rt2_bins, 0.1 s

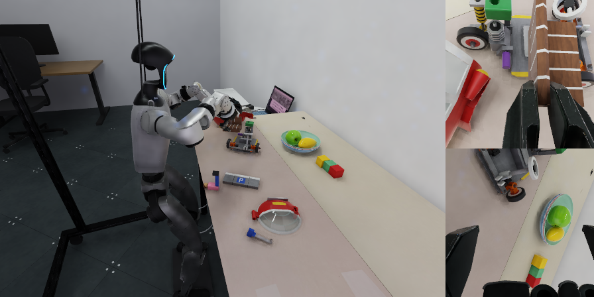R 302 -63 211, 49 48 -73, 63 39 68, 81. L 326 164 115, 62 -45 -64, -52 -85 10, 9. Camera 69 -845 587, 20 83 -53, 97 -23 0

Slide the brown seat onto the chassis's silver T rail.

0 128 128 128 128 128 128 1 127 129 126 129 130 128 255
